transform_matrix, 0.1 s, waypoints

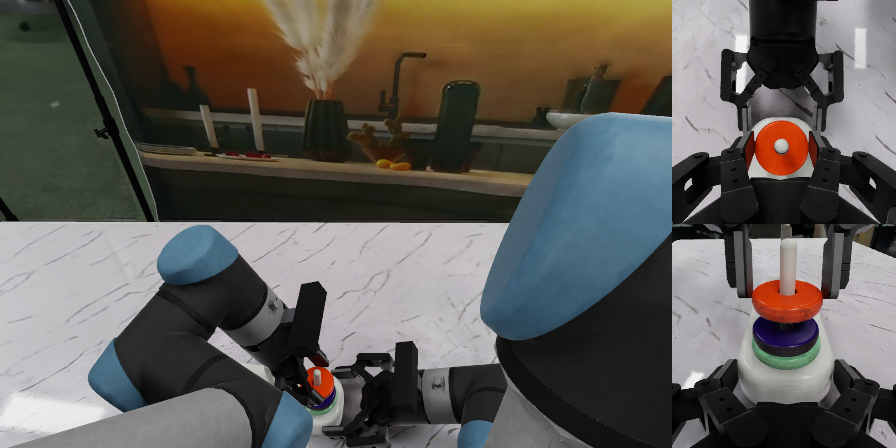R 374 -1 27, 13 90 -42, 99 -14 1, 83. L 377 23 102, -6 -43 -90, -99 13 0, 48. Camera 79 -9 727, 70 0 -71, 0 -100 0
right matrix: 0.051 0.990 0.129 0.374 0.421 -0.138 0.897 -0.001 0.906 0.009 -0.424 0.027; gripper: 0.083
left matrix: -0.115 -0.992 -0.060 0.377 -0.892 0.130 -0.434 0.023 0.438 0.003 -0.899 0.102; gripper: 0.048

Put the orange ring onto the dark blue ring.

right matrix: 0.056 0.991 0.120 0.373 0.420 -0.133 0.898 -0.001 0.906 0.000 -0.423 0.027; gripper: 0.044
left matrix: -0.117 -0.991 -0.058 0.377 -0.890 0.131 -0.437 0.022 0.441 0.001 -0.898 0.088; gripper: 0.066
